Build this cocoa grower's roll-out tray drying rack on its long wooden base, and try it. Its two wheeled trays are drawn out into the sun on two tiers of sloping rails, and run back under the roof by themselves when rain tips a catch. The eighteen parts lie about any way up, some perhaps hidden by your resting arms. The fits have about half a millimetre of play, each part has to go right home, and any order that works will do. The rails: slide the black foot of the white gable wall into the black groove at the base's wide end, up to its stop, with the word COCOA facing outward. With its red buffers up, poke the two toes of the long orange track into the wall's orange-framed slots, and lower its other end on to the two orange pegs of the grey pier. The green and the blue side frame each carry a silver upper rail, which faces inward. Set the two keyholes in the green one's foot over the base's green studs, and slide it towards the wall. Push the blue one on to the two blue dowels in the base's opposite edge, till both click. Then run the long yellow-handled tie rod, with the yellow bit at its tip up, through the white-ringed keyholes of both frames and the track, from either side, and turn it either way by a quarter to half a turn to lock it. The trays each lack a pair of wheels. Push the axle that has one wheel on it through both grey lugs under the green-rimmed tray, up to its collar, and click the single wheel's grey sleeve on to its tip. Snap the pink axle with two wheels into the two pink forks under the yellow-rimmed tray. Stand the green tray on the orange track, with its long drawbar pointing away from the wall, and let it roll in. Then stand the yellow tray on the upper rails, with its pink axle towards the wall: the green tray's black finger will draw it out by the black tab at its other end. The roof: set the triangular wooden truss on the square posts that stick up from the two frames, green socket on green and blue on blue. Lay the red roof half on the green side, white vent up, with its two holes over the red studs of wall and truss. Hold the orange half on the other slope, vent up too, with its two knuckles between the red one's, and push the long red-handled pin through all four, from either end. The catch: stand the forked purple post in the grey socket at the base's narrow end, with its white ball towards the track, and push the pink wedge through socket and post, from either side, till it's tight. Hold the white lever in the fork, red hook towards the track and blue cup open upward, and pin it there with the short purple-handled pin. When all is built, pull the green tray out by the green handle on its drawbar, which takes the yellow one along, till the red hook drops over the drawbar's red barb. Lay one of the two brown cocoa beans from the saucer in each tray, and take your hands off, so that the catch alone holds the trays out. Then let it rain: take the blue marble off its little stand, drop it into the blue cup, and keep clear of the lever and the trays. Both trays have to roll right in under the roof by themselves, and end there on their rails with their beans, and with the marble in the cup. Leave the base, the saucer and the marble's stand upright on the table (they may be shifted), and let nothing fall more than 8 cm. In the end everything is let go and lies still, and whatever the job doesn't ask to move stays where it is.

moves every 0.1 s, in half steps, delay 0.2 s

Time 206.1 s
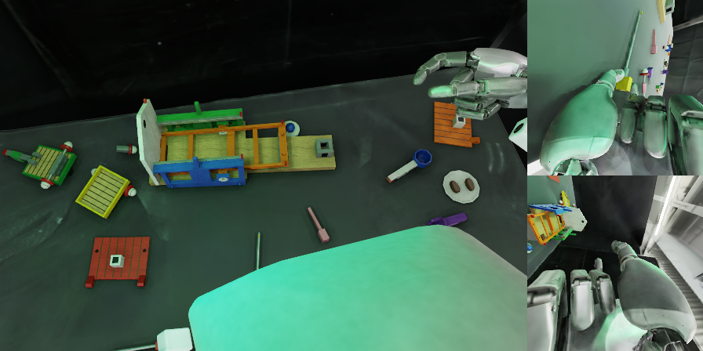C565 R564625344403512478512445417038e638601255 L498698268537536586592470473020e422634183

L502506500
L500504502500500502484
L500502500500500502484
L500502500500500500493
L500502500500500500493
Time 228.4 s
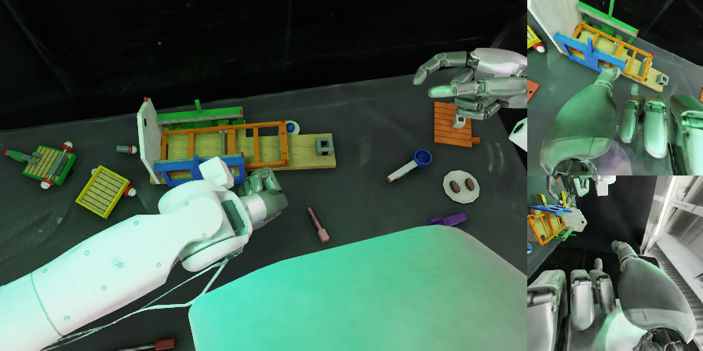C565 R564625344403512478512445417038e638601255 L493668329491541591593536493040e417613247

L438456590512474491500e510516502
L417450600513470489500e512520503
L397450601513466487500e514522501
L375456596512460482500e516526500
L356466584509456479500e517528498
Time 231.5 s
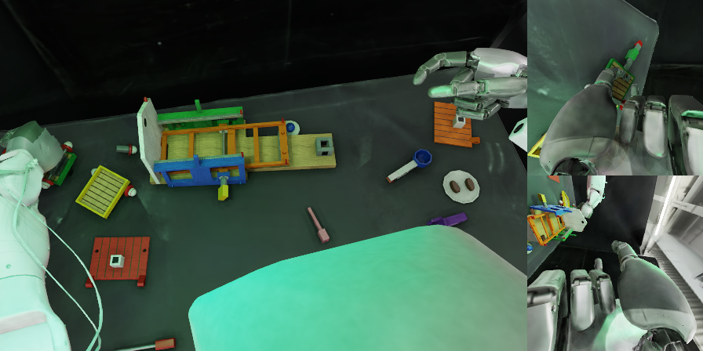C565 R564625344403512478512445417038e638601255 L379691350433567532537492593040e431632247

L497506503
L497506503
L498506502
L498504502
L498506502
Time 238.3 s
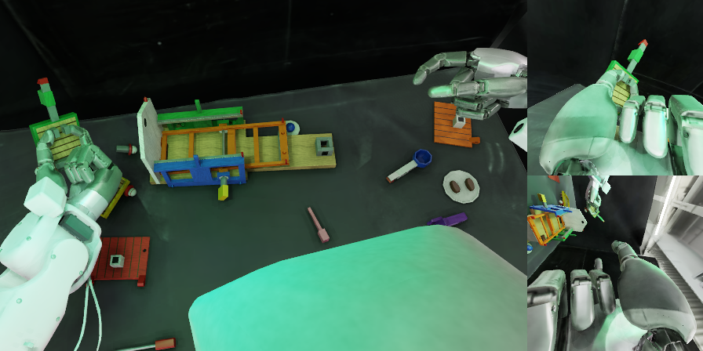C565 R564625344403512478512445417038e638601255 L419646338460466585570548553023e409624209

hold
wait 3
L506498501e500500502
L519488508504506501490e501500506
L539474517507512504490e501502515
L561462522510516509490e503502523
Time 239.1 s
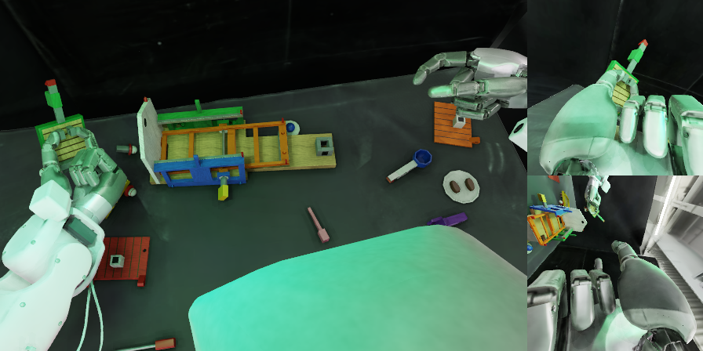C565 R564625344403512478512445417038e638601255 L421646337463464586571548551023e408624209

L582450527514522509490e503500531
L600438529516528512490e504498538
L617426527519532517490e504496544
L633416520522536519490e505492550
L647410511526540522490e505486557
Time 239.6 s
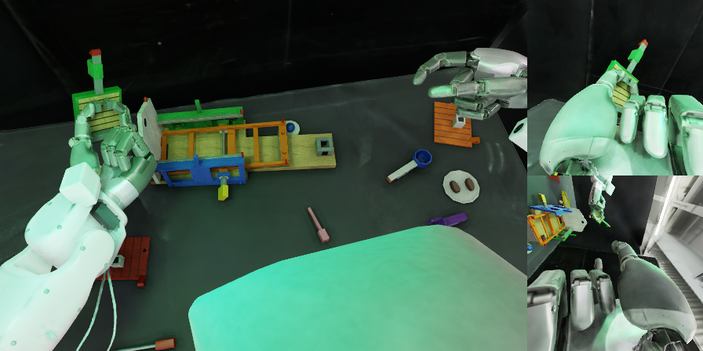C565 R564625344403512478512445417038e638601255 L445632344487450586576550541023e409623218

L658408499529542525490e506480563
L666408485530544530490e508474565
L669412469531546534490e510466566
L669422453533546536490e509458568
L664434437536546541490e511448566
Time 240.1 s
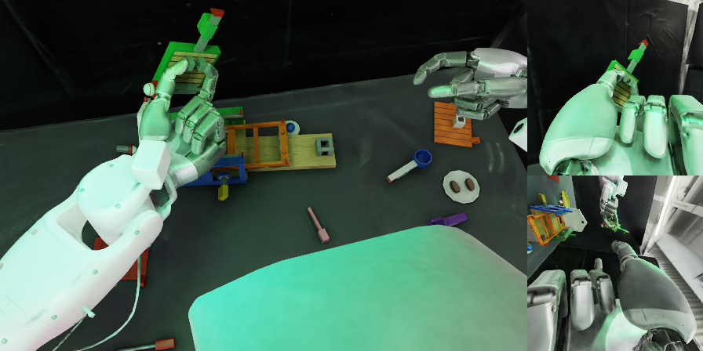C565 R564625344403512478512445417038e638601255 L483611343529434569575560526023e411618232

L655448425537546545490e512440562
L641468415536546549490e513432558
L625488410537542554490e515424553
L605508409538538556490e516418547
L583526414538536556490e518412539
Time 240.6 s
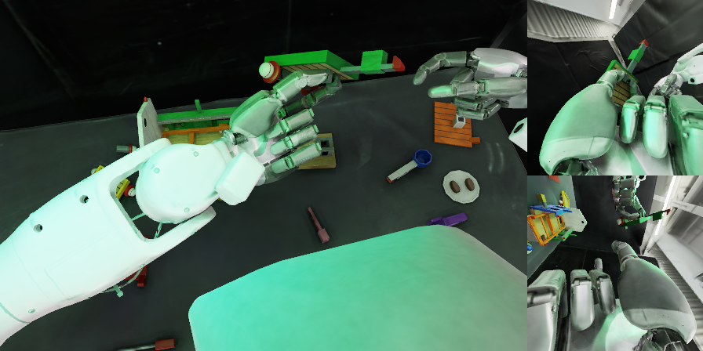C565 R564625344403512478512445417038e638601255 L523599324578442524555581521023e414603248

L561540424538534558490e520410529
L536550434538528560490e520408521
L514558450536524559490e520408511
L494560464534520557490e522410503
L476556478535516555490e522414495
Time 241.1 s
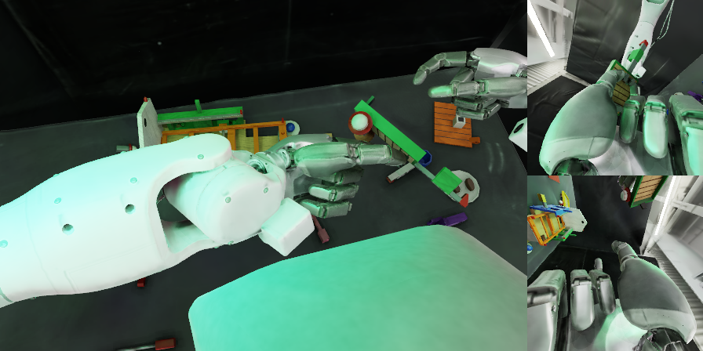C565 R564625344403512478512445417038e638601255 L540609304598491484515590540023e419580256

L463550490533512553490e521418488
L453544499530510550490e522424485
L447536508527508545490e521432480
L445528514524504538490e519440478
L447520515521502534490e518448477
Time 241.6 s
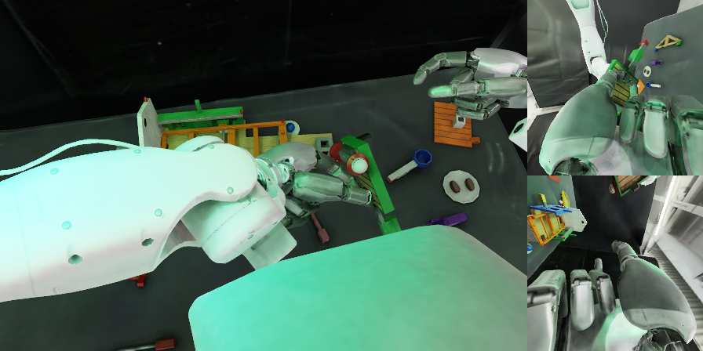C565 R564625344403512478512445417038e638601255 L531623300587544476480574565023e424559254

L451512515518502529490e515458479
L460506513515500524490e510466482
L471502510511500517490e507476485
L482500506506500510490e504486491
L493500503e503494497
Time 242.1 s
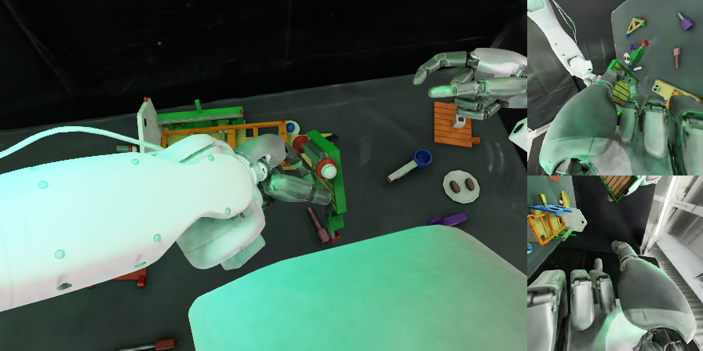C565 R564625344403512478512445417038e638601255 L518627304571569485464554576023e428548249

hold
hold
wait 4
L499512504e500508508
L497542512e500528525
L496582519500498500490e502554546
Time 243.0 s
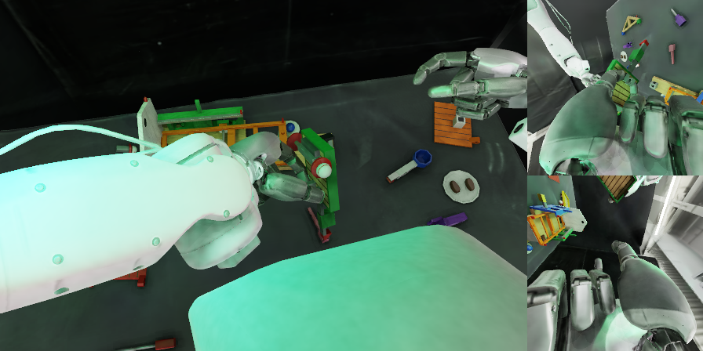C565 R564625344403512478512445417038e638601255 L516628305569571486462552577023e428547249

L496616518e503578558
L498636508e505594559
L502642492e506602553
L504632481e508600539
L506606475e506582526
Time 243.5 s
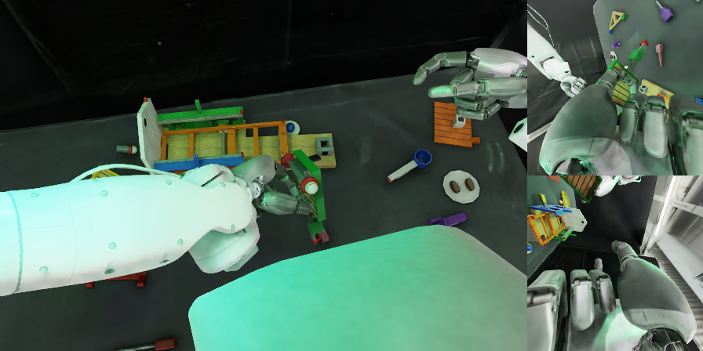C565 R564625344403512478512445417038e638601255 L516654308569571487461551577023e429563260

L504566481e503552513
L502524490e501520504
L502504498
hold
hold
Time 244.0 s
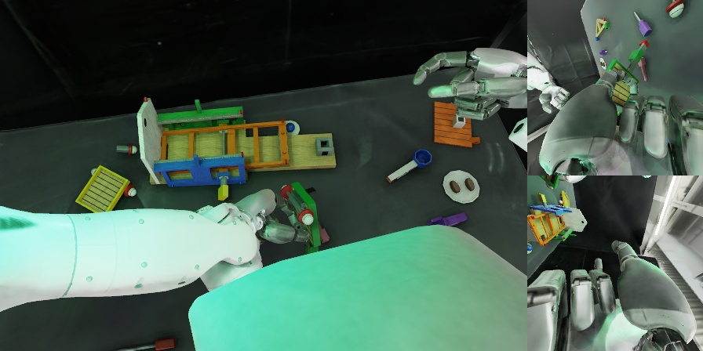C565 R564625344403512478512445417038e638601255 L516673304569571486461552576023e430579265

hold
R500500500500500500540
R500500500500500500540
R500500500500500500531
R500500500500500500514
R500500500500500500506
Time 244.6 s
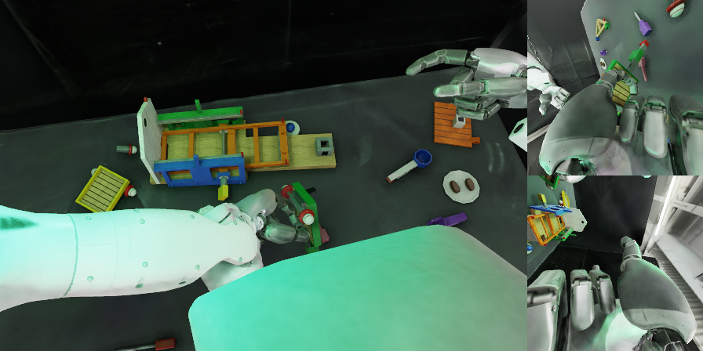C565 R564625344403512478512445417078e638601255 L516673304569571486461552576023e430579265

hold
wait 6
R487514495498500502500e497506503
R455550481494498509500e492520508
R417592460492498519500e485540513
R391620432488498524500e479558512
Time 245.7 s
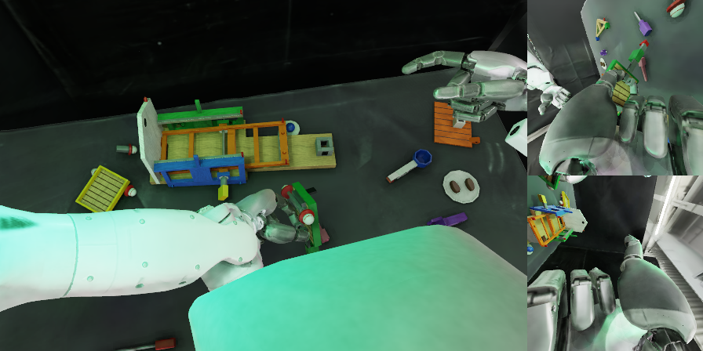C565 R561628343403511478513445418087e638603255 L516673304569571486461552576023e430579265

R381626403485500527500e475570502
R385614385487504528500e473574494
R402592381488504526500e475568486
R427564397491504522500e479556483
R458534435495504513500e487534487
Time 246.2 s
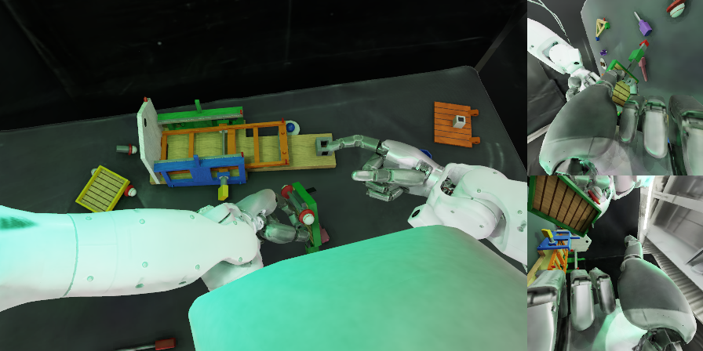C565 R534656321403486479525441423087e633617256 L516673304569571486461552576023e430579265

R483512474e495512493
R497502495
hold
hold
hold
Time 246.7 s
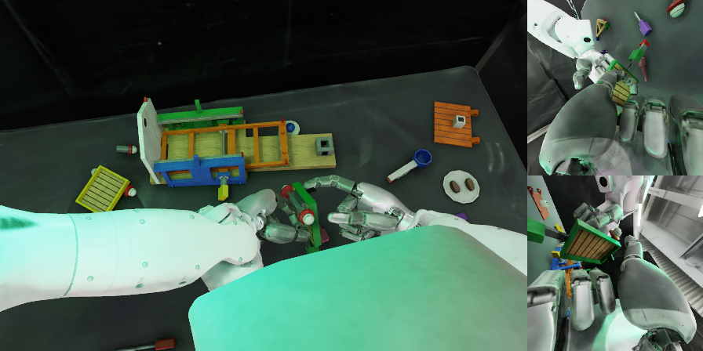C565 R526663310404478482528441424087e630625254 L516673304569571486461552576023e430579265

R495504497501502504500
R489508493503502507500
R489508493
R489506495
R488506497
R488504497
R488504497e492518490
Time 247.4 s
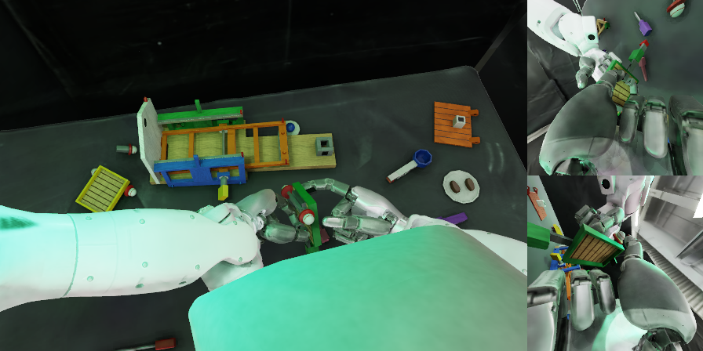C565 R523664309405475482529443423087e628627254 L516673304569571486461552576023e430579265

R492504498e492518488
R493506496
R492504498
R492504498
R494504499
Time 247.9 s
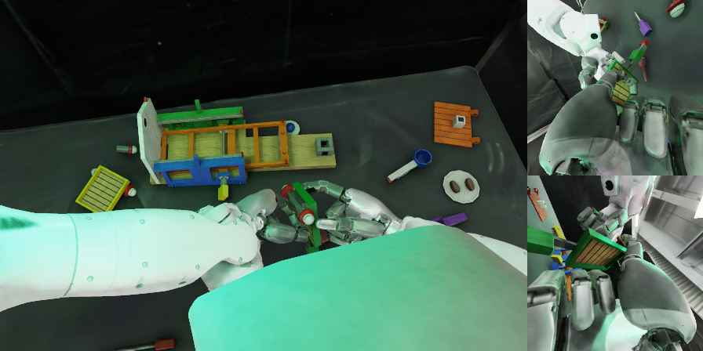C565 R521665308405475482529443423087e627630253 L516673304569571486461552576023e430579265

R492502498
R492502498500498502500
R493504496
R493502496e496512489
R498500500500500500487e499510487
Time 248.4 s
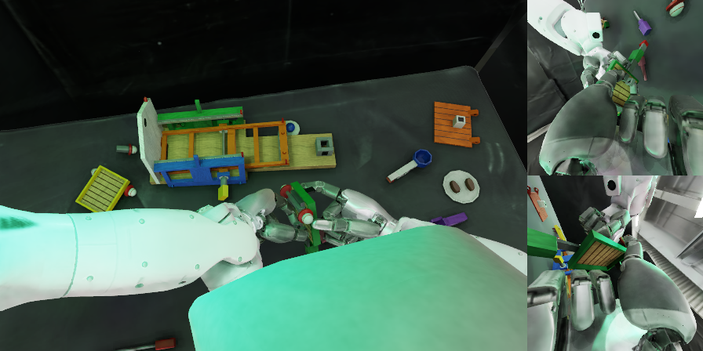C565 R520666308405474483529443423087e626631253 L516673305569571487461552576023e430579265

R502498500498500500487
R503496503500498500494
R503498503
R505498505
R505498505
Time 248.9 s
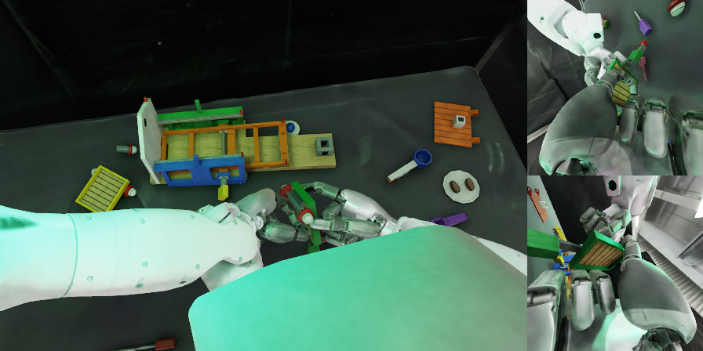C565 R520666308405475482530442424078e625632251 L516673305569571487461552576023e430579265

R503498505500502500479
R503498505500502500479
R503498505500502500480
R501498504500500500480
R501498504500500502480
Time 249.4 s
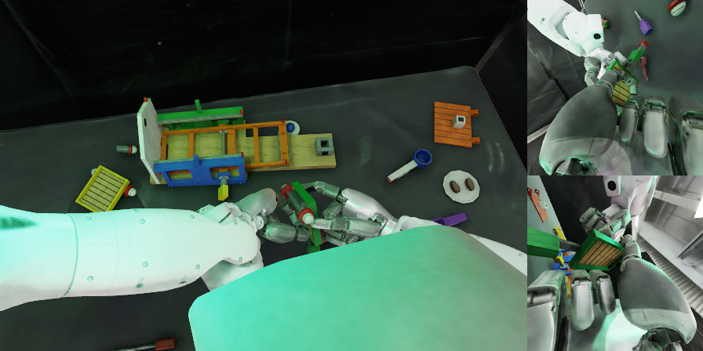C565 R520666309405474482530443424077e625632252 L517672305569571487462552577023e430579266

R502498502500500502482
R500498502500500500487
R500498502500500500488
R500500500500502500488
hold
hold
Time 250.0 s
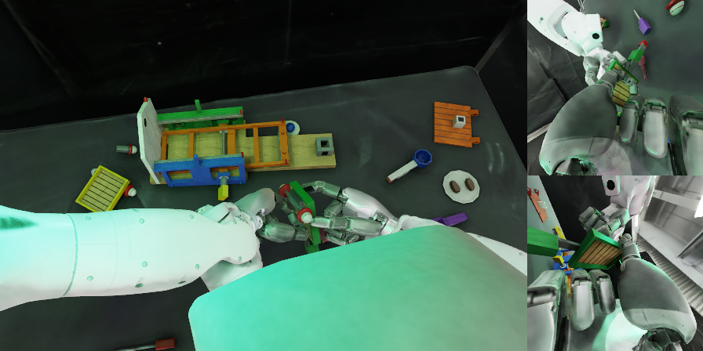C565 R520666309405474482530442424069e625632252 L516673305569572487461551576023e430579265

hold
hold
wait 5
L502498498500502500514
L502498498500502500507
hold
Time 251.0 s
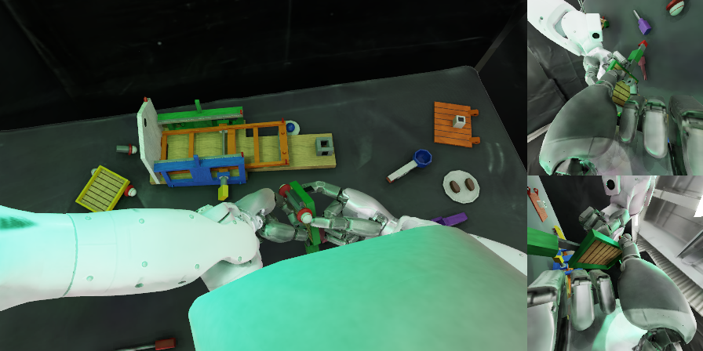C565 R520666309405474482530442424069e625632251 L516673305569572487461551576023e430579265

hold
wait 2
L498500498500502498508
L497500495500500498508
L497500497
hold
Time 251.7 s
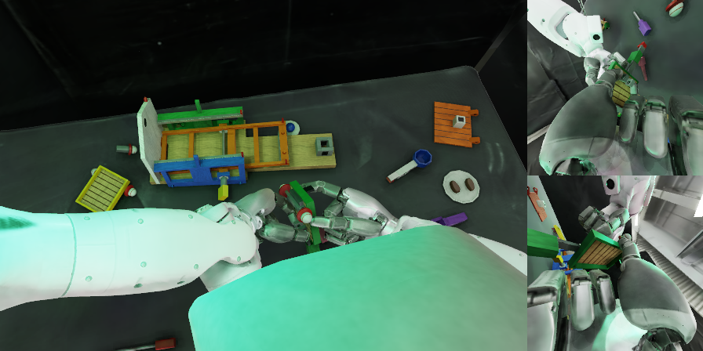C565 R520666309405474482530443424069e625632251 L516673304569571486462552577031e430578265

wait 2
L492500498
L486500497
L484500498
L486498499
L487498501
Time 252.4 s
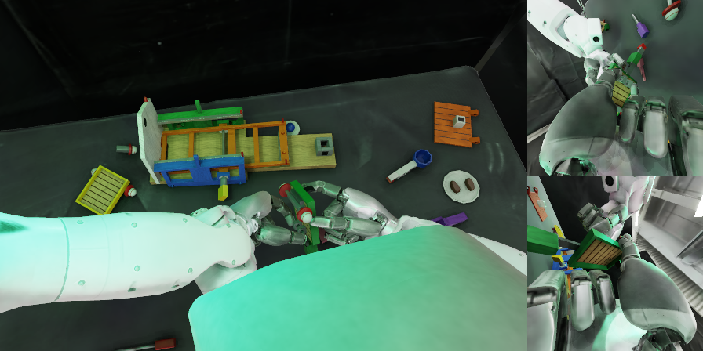C565 R520666309405474482530442424069e625632251 L514673303569571486462552576033e428578264

L487498501
L489498502
L489498502e500490498
L491498502e502490498
L493498503
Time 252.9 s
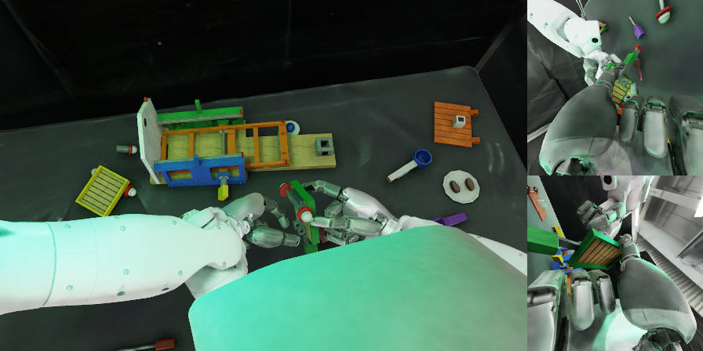C565 R520666309405474483530442424069e625632251 L511673302569571486462552576033e426577263

L491498502
L491498502
L491498502
L492498500
L491498502
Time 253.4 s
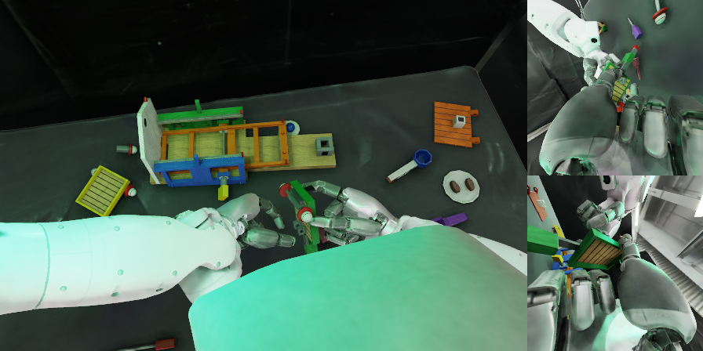C565 R520666309405474482530442424069e625632251 L510672302569571486462552576033e426576262

L491500502
L491500502
L491498502
L495498503
L498498502502500500495
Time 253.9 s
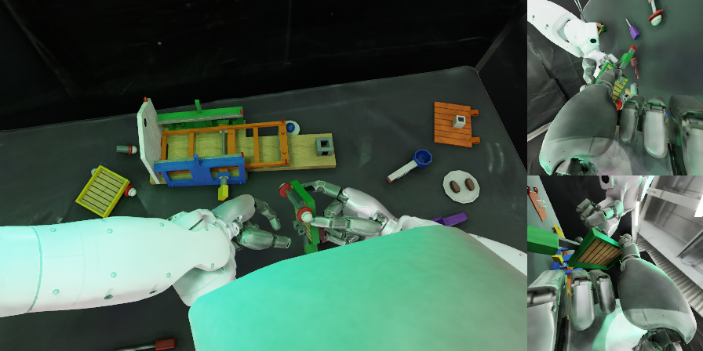C565 R520666309405474482530442424069e625632251 L507672302569571486462552576033e425576261

L498498502502500500495
L499498504
L499500504
L499500504
hold
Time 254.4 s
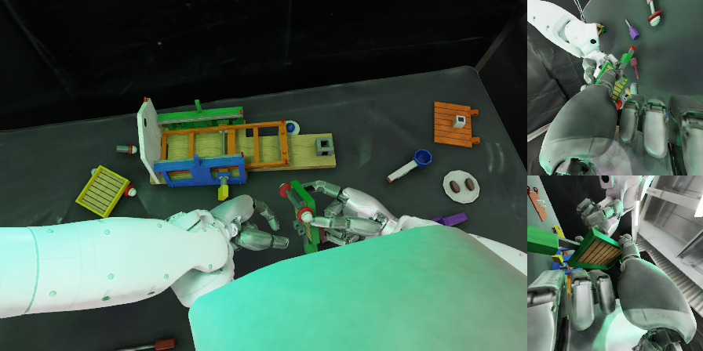C565 R520666309405474482530442424069e625632251 L507672302569571486462552577030e424575261

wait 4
L491502504502500502500e498496498
L469506511505502507500e494492492
L436512520511502513500e487486485
L406518526516502518500e480480479
L379518528519504523500e476476472
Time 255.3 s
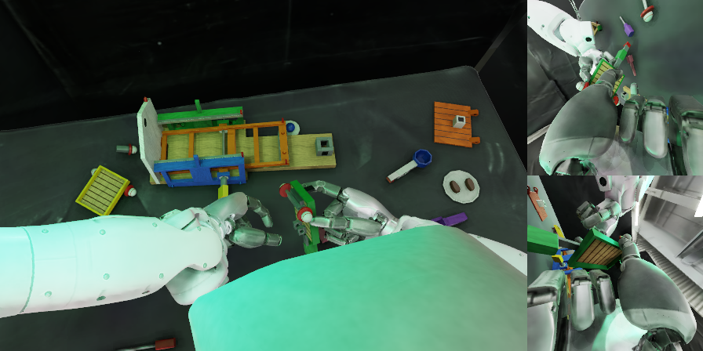C565 R520666309405474482530442424069e625632251 L500674304565575489460546579030e423573258

L355518524520506527500e472474463
L337518514521508532500e469472458
L324516499519510533500e468472452
L318512481515512534500e467474445
L317512458508514535500e466476441
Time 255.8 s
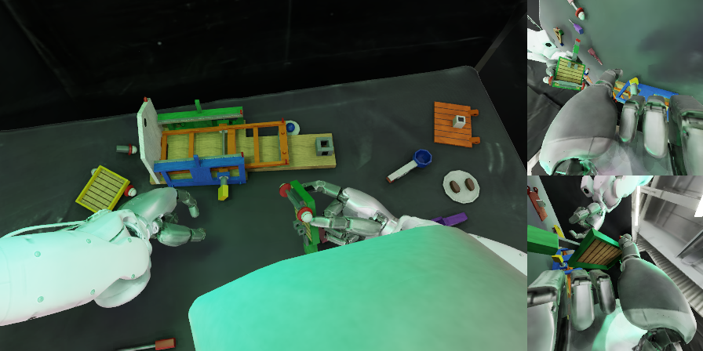C565 R520666309405474482530442424069e625632251 L461678308542591501458519589030e416567249

L324514435503516533500e469482438
L335518415499516531500e469486438
L351520398494518527500e473492438
L371522384489518522500e475496439
L393526377485516519500e479500442
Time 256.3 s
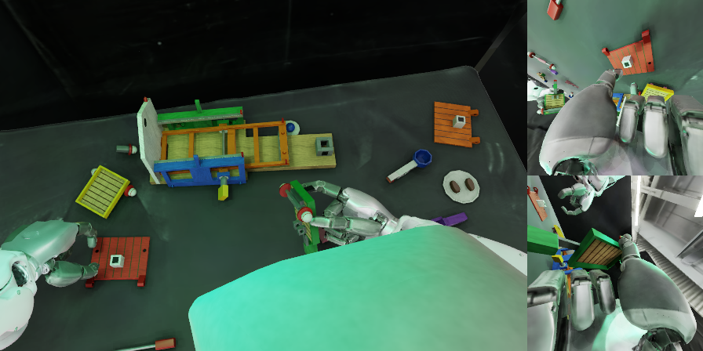C565 R520666309405474482530442424069e625632251 L416683289513599498470506595030e408563234

L414526376484516515500e482504446
L433526380483516511500e484506453
L453524393484514507500e489508460
L467518410487510503500e491508467
L480514434489506502500e493506476
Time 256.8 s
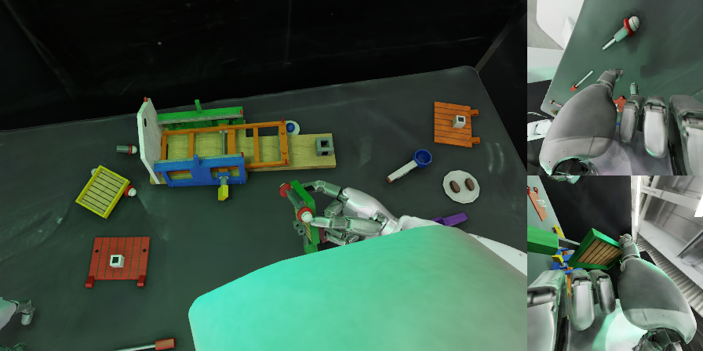C565 R520666309405474482530442424069e625632251 L395689260500599483483516597030e404563222

L491508461494504501500e497504487
L497504485e499502496
hold
hold
hold
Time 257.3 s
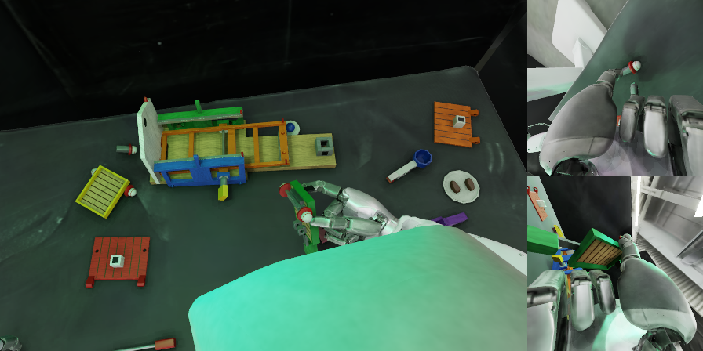C565 R520666309405474482530442424069e625632252 L392692248498597477487523597030e403564217

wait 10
R486502497503498497490e497502505
R450506486507492485490e486506515
R410508473513490472490e473512529
R387504466520490466490e462512541
R384494467527494465490e454512547
R393478473528500469490e452508548
R410468479526502477490e452502547
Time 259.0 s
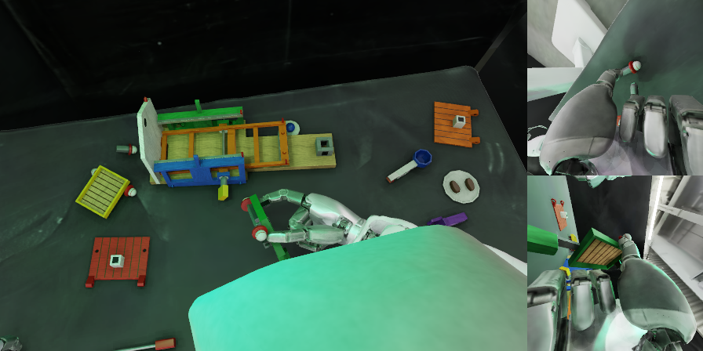C565 R498667302404502474521448417069e618634259 L392692248498597477487523597030e403564217

R434466485522504485490e460498538
R461474489514504493490e476498523
R484488496507502497490e490498510
hold
hold
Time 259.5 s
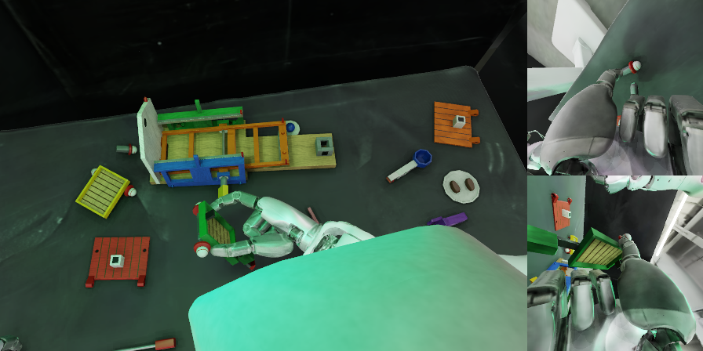C565 R483661299404518478513459410069e610635267 L392692248498597477487523597030e402564217

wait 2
L498506498
L498514498
L500516498
L501514496e498512510
L501514496e498510510
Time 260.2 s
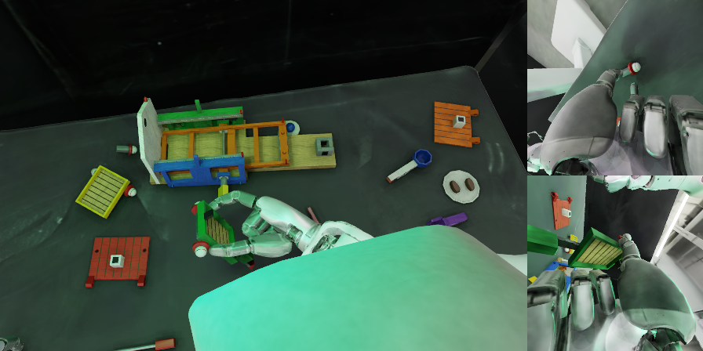C565 R483661299404519478513460409069e610635268 L391694248498597477487522597030e402566216

L500508498
L500508498
L500508498
L501510496
L500508498
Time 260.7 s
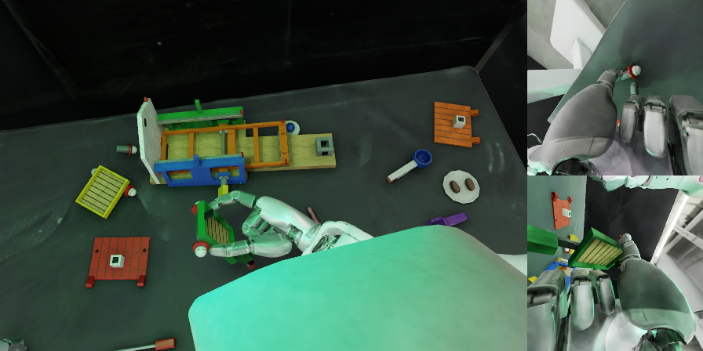C565 R483661299404519478513460409069e609635268 L392696247498597477487522597030e401568217

L500508498
L500508500
L500508498
L500506498
L500506498
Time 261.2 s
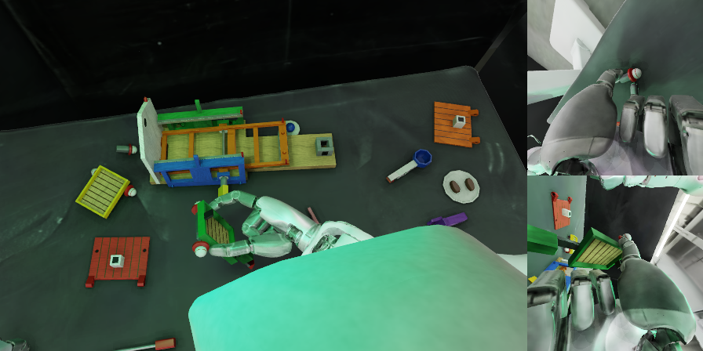C565 R483661299404519478513460409069e609635268 L392699247498597477487522597030e401570216

L500506498
L502506498500500500487
L504506501500500500487
L504506501500500500495
L504504501
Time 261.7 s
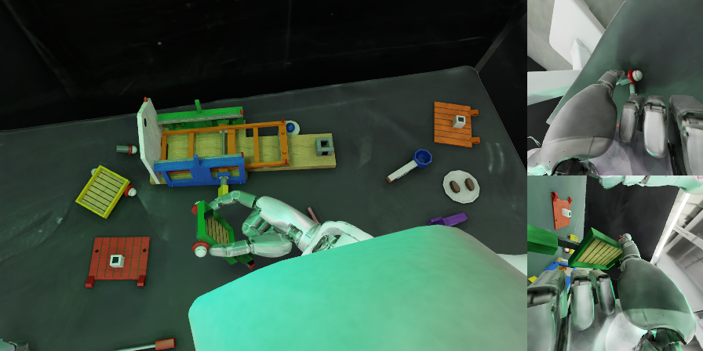C565 R483661299404519478513460409069e609635268 L392700247498597477487522597015e400572215

L504504499
L502502498500500500486
L500500500500500500486
L500500500500500500492
L502500500500500500492
